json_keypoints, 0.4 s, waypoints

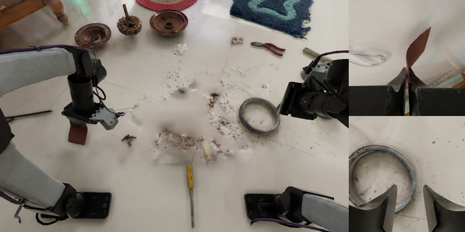R 301 -373 70, 57 -12 -81, -20 -98 0, 41. L 249 349 50, -41 25 -88, -87 17 45, 3. Camera 54 8 551, 41 1 -91, 1 -100 0
{"right": {"points": [231.8, -358.2, 167.5, 306.8, -342.6, 70.2, 294.4, -402.6, 70.2]}, "left": {"points": [298.3, 319.4, 155.7, 239.5, 351.4, 55.4, 259.3, 347.5, 45.1]}}

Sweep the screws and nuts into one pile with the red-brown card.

{"right": {"points": [231.7, -358.2, 167.3, 306.6, -343.1, 69.9, 294.3, -402.2, 70.0]}, "left": {"points": [293.5, 320.1, 160.3, 230.3, 352.0, 62.9, 247.2, 348.5, 52.8]}}
